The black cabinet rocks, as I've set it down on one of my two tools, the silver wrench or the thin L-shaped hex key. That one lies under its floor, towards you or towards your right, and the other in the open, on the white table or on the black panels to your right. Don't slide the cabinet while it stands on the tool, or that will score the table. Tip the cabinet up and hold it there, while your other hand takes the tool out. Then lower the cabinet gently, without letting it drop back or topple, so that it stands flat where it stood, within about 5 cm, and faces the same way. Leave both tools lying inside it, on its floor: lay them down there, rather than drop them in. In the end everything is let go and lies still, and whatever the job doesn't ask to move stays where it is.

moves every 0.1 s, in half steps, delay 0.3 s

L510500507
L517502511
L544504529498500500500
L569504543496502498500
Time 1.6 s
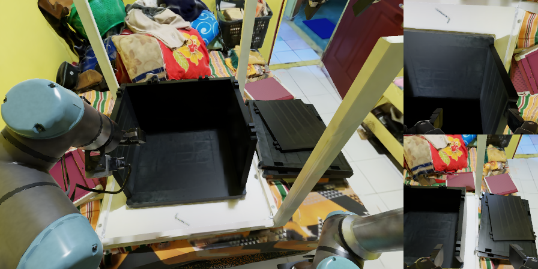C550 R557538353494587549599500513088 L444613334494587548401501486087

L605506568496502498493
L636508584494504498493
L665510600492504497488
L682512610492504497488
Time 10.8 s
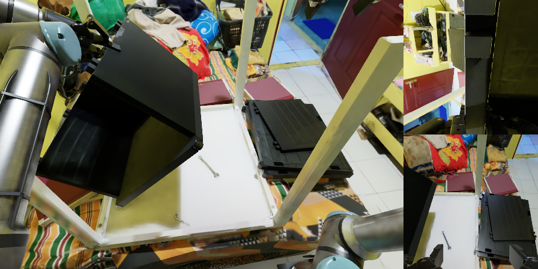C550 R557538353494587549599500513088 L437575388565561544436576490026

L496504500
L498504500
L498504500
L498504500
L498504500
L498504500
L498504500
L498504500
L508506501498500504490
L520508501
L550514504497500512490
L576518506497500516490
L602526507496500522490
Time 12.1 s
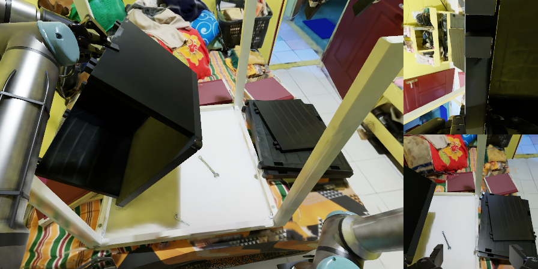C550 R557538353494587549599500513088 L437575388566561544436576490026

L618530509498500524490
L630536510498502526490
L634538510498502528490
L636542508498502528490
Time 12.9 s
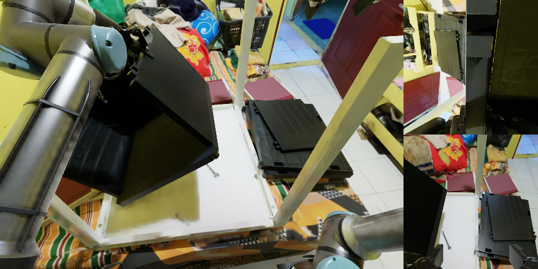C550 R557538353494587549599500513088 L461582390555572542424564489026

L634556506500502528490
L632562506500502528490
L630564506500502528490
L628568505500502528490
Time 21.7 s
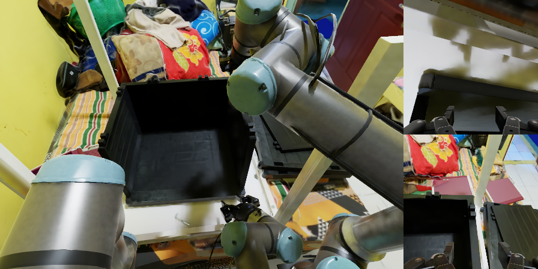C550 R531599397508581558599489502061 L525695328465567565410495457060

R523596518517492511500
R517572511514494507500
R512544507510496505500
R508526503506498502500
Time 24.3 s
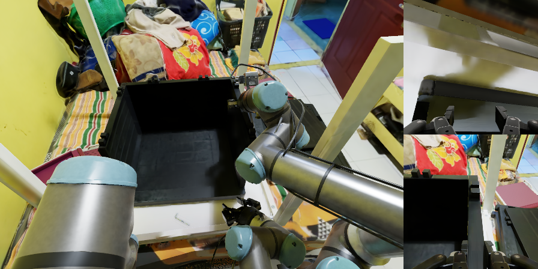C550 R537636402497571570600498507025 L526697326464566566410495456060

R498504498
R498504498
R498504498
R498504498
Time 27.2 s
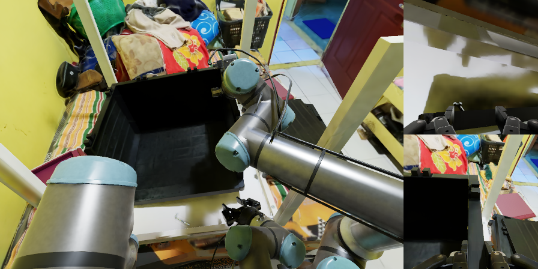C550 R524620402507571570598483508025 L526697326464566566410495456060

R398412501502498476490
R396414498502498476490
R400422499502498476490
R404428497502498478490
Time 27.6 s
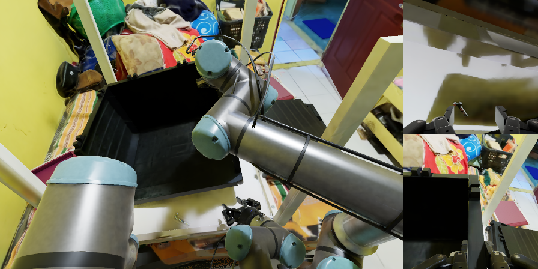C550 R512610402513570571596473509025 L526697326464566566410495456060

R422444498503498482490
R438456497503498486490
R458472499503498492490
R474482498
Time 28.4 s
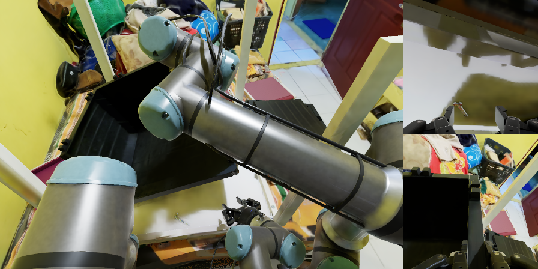C550 R495597402522566572591459510025 L526697326464566566410495456060

R496496500
R496496500
R496496500
R496496500
R498496498
R498496498
R498496498
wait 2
L497504510
L495508520500498500500
L482518551500494498500
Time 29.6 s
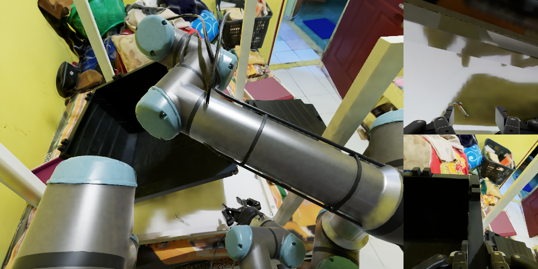C550 R494596402522566572591459510025 L526697326464566566410495456060

L470528576502490500500
L448542610504486498492
L430554637506484498492
L427564651508482501487
L424574657510480503487
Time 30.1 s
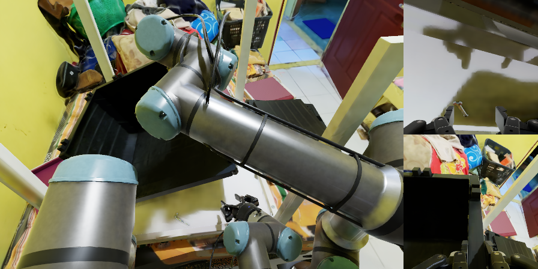C550 R494596402522566572591459510025 L524698331463566565411496454060

L441568652510480505492
L459560643512482505494
L478548631508482505500
L491538618506484504500
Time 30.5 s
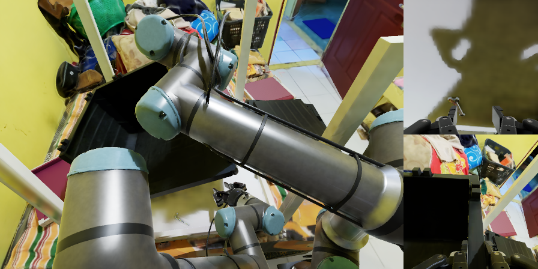C550 R494596402522566572591459510025 L516705349458564565415497448050

L499526594504486504500
L505518573502490504500
L504510548502494502500
L502506528
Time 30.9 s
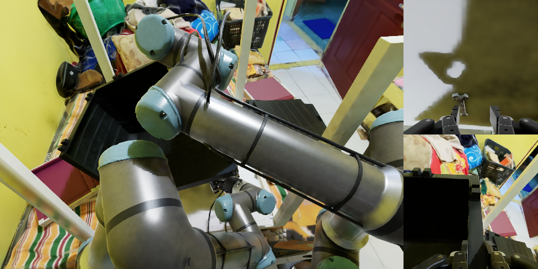C550 R494596402522566572591459510025 L513711365452561564419498441045

L501504516
L499502508
L502502504
hold
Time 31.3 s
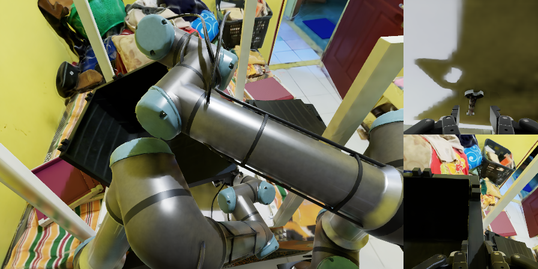C550 R494596402522566572591459510025 L513713371450560562421497439045

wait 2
L496506506500498500495
L491510509500498500495
L489512513500500500489
L487514517500500500489
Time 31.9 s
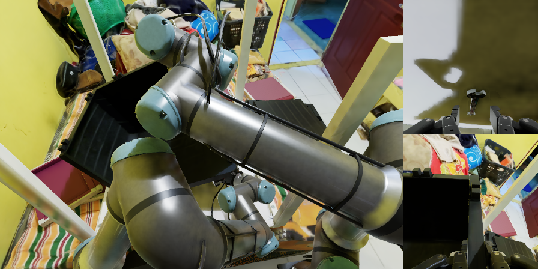C550 R494596402522566572591459510025 L513713372449559563421497439045

L487514515500500500492
L487514513498500500493
L489514509
L492514505
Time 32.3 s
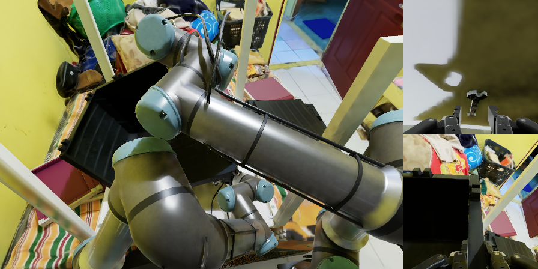C550 R494596402522566572591459510025 L512714373449559562421498438038

L494512504
L496510502
L496506500
L498504500
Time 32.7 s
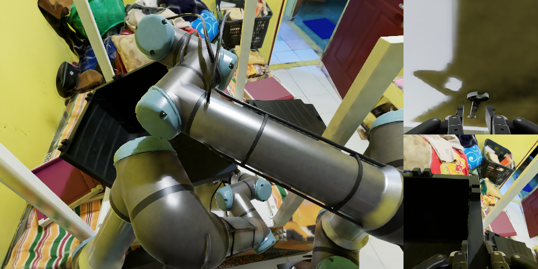C550 R494596402522566572591459510025 L511716375449560562421497438033

L498504500
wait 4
L498502498500500500466
L498502498500500500466
L498500498500500500466
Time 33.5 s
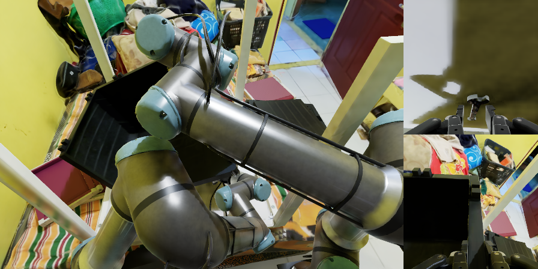C550 R494596402522566572591459510025 L511716375449560562421497438033

hold
L500500500500500500481
L500500500500500500491
L500500500500500500491
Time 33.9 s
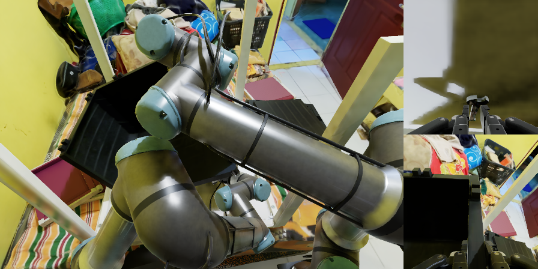C550 R494596402522566572591459510025 L511717375449560562421497438014

L500500500500500500491
L501494490
L499490482502500502491
L496482470
L495476458502498502491
L494472451
L492472447
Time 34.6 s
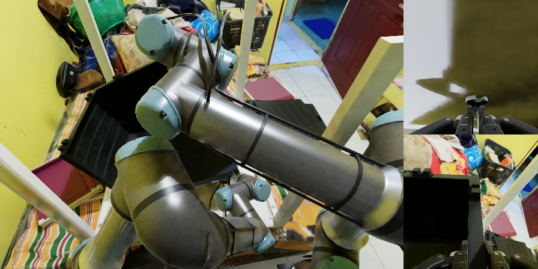C550 R494596402522566572591459510025 L510717374449560562421497438009

L486474439500496500491
L483476433
L478474420500494500491
L473472410498492500491
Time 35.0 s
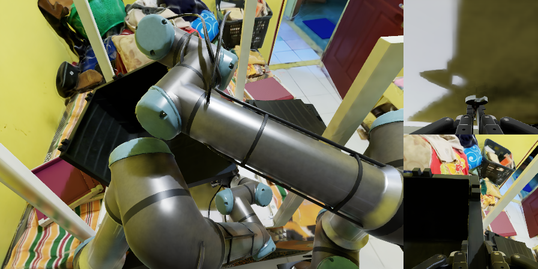C550 R494596402522566572591459510025 L510714369448559562422497438009

L470464390498488500491
L469456373498486502491
L469452351498482504491
L468450335498480506491
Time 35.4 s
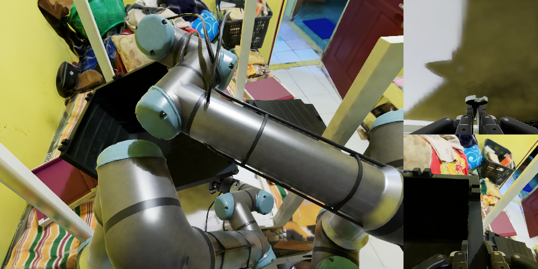C550 R494596402522566572591459510025 L507711360446559560424496436009

L465450323496480506491
L463452317496480506491
L461454325498480506491
L460454335498482506491
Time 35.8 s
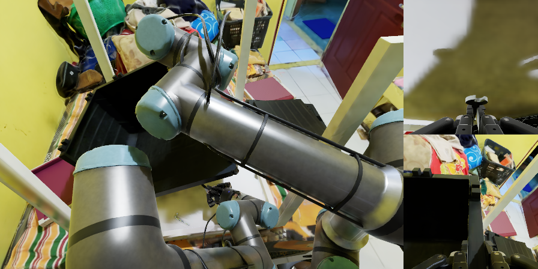C550 R494596402522566572591459510025 L503706343442559555428494431009

L462452363500484504491
L462450387500486504491
L468456417500490504491
L474462440500492504491
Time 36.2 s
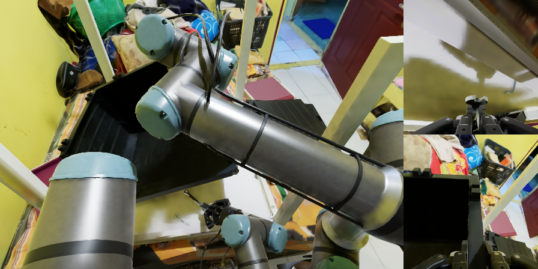C550 R494596402522566572591459510025 L499701322436559549434492425009

L483474463
L489484479
L495490490
L498494494
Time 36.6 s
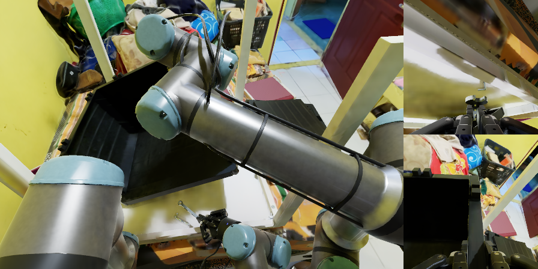C550 R494596402522566572591459510025 L495696311433558546438490422009

L500496496
hold
hold
hold
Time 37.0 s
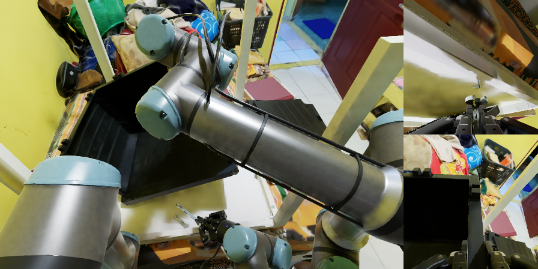C550 R494596402522566572591459510025 L494694309432557545439490421009

R510506501
R518512501500500504490
R544530501499502510490
R566544501499502516490
R584560500499502520490
R598570499498502524490
R604578500498502526490
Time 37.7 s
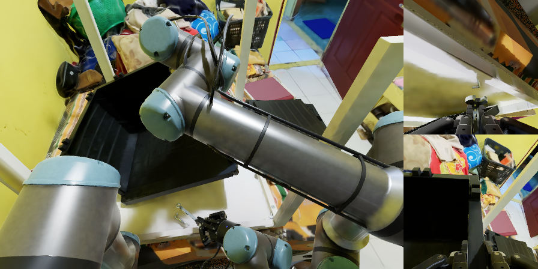C550 R496597402521566572591460510025 L494694308432557545439490421009

R608582498498502526490
R606588498500502528490
R606590498500502528490
R602592498500502528490
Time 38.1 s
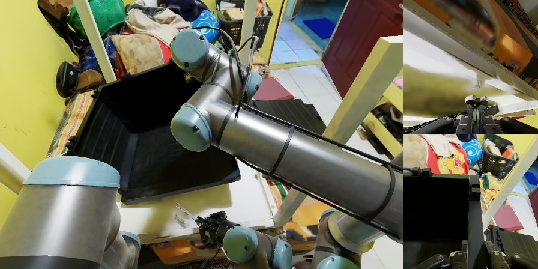C550 R507606402516569571595469509025 L494694308432557545439490421009

R600594497500502528490
R590588497500502524490
R583582496500502522490
R568572497501500520490
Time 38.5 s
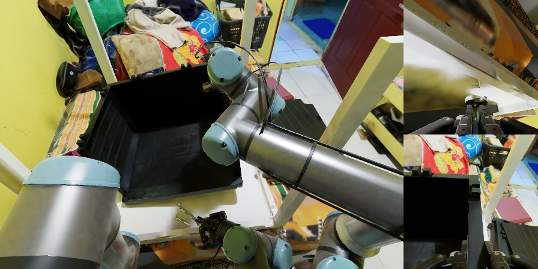C550 R519617402508571570598480509025 L494694308432557545439490421009

R558562498501500518490
R546552497501500514490
R538544499501500512490
R532534498501502510490
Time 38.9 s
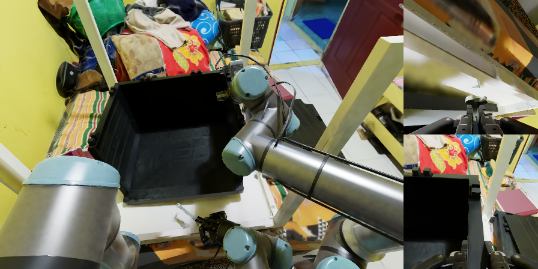C550 R529627402502571570599489508025 L494694308432557545439490421009

R526528498499502508490
R522522500499502508490
R518518499500500506490
R516516499
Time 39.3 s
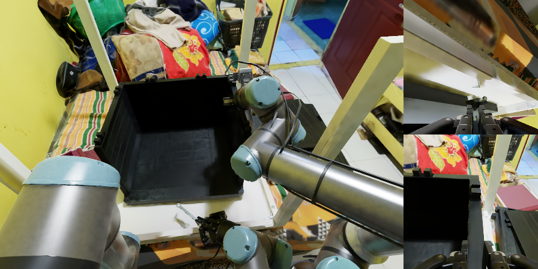C550 R534633402499571570600494508025 L494694308432557545439490421009

R514514499502500504490
R512512499
R510510499502500504490
R508506501
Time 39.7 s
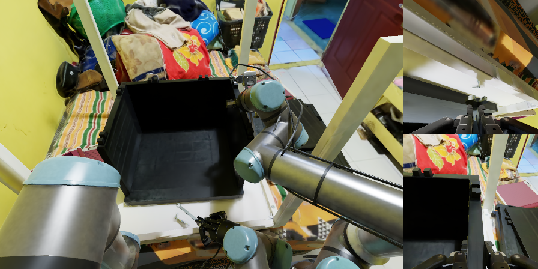C550 R536636402497572570600497508025 L494694308432557545439490421009

R506504500
R504504500
R504504498
R504504498
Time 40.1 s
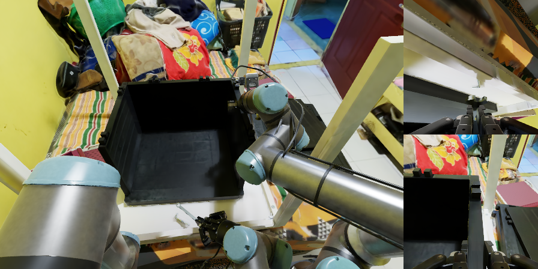C550 R537637402496571570600498508025 L494694308432557545439490421009

R502504498
R502504498
R502504498
R502504498
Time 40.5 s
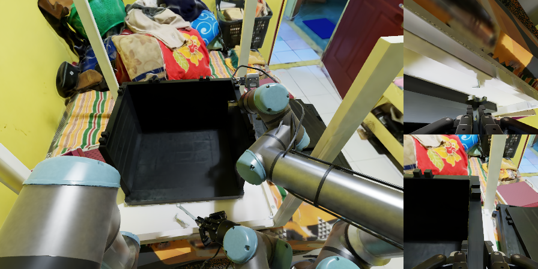C550 R538637402495571570600499508025 L494694308432557545439490421009

R502504498
R502504498
R502504498
R502504498
R502504498498500500530 L497502512
R502504500498500500530 L494502522
R502494500498500500530 L486506553502500498491
R502486500498500500530 L480508579
R500462502500500500522 L467514622502498494491
R500442504500500500505 L459516655502496494491
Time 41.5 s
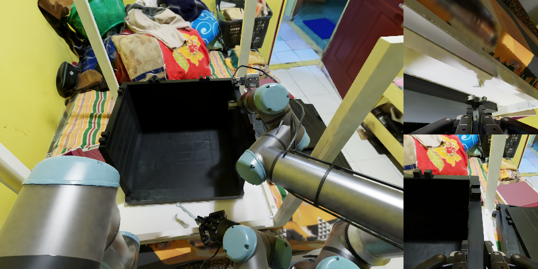C550 R538637402495571570600499508029 L494694310432557545439490421009

R497422508 L453520681502496494491
R493410510 L447520697502496494491
R487398517 L450518691502496494491
R480390521 L453516679502496494491
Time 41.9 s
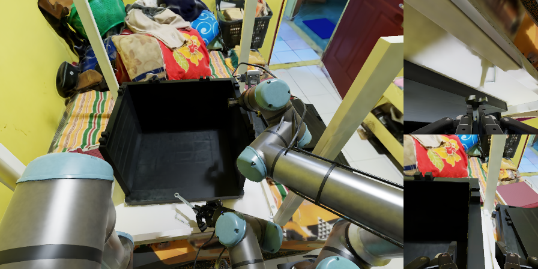C550 R538634402495572570600499508055 L491696322433558545440492421009

R478394522 L456514661502496494491
R476404522 L461512648502496494491
R481426519 L469512618
R485444515 L475510592
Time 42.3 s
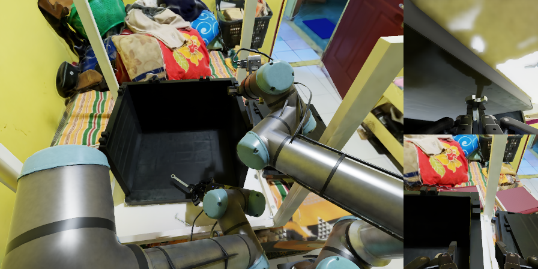C550 R536622404495571570600499508055 L485698345433560545441494420009

R489466509 L483518561
R494480506 L489524539
R496490502 L494530522
R498496502 L499534512
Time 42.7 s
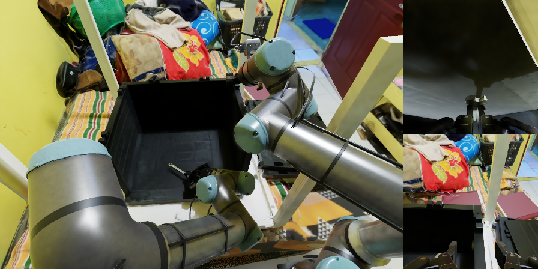C550 R534612406495571570600499508055 L481700360434561544442495419009

L500532506
L500530502
L500526500
L500522500
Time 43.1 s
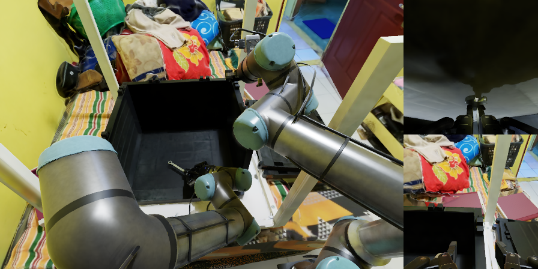C550 R533610407495571570600499508055 L480703364434561544442496419009

L500514500
L500510500
L500506500
hold
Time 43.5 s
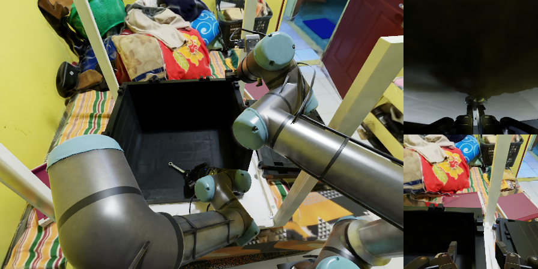C550 R533610407495571570600499508055 L480706364434561544442496419009

hold
hold
hold
L498502500
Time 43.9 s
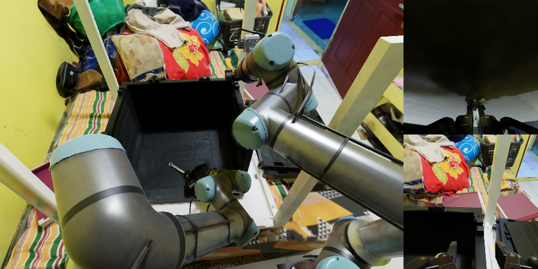C550 R533610407495572570600499508055 L480707364434561544442496419009

L500504500
L500504500500500500525
L500502500500500500525
L500502500500500500525
L500500500500500500525
L498488496500500498515
L499476492
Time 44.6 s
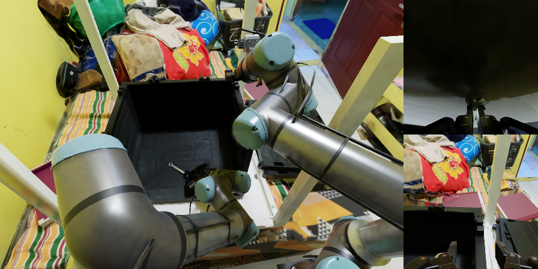C550 R533610407495572570600499508055 L480707364434561544442496419014

L497460482496498494500
L498446472495498492500
L496456450489494483500
L491468431484494477500
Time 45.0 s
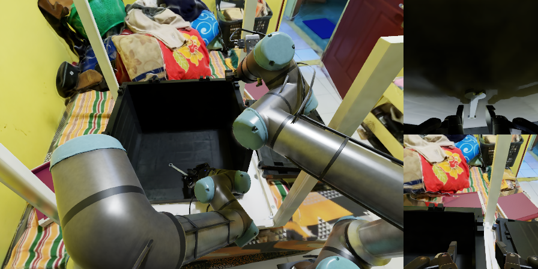C550 R533610407495572570600499508055 L480706363434561544442496419033

L486486397477490462507
L482498368469486452507
L479506346464484443511
L480508334460482439511
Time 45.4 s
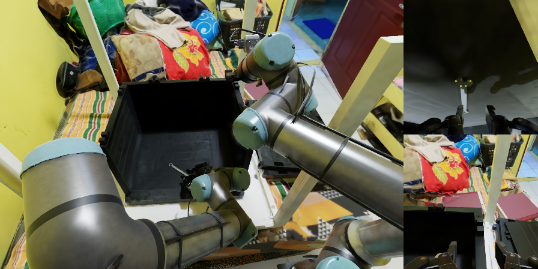C550 R533610407495572570600499508055 L479701358437566540443496418033

L480510340462484441506
L481508350466484445505
L485506371471486454500
L488506391475488460500
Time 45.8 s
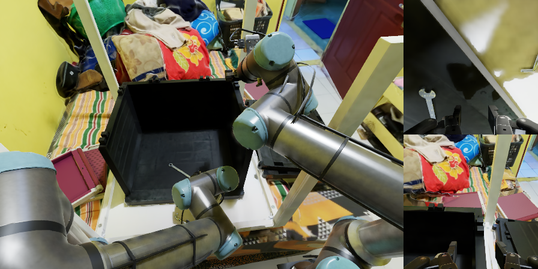C550 R533610407495572570600499508055 L477702341451583526448496415042

L492504417482492471500
L494502439486494477500
L497500462491496485500
L498500478495498492500
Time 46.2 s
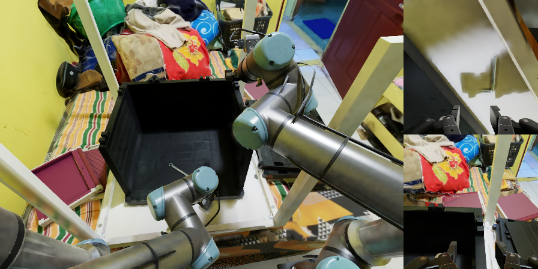C550 R533610407495572570600499508055 L475703325468594512452495412045

L499498488
L500498494
L500498496
hold
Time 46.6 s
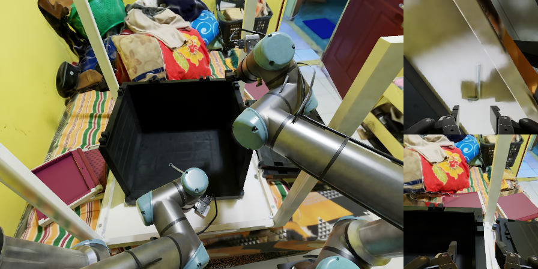C550 R533610407495572570600499508055 L474703319475596507454494411045

hold
L502508494
L503516490
L503528486500502498495
L503538482500502498495
L503542484500502500491
L503542486500502500491
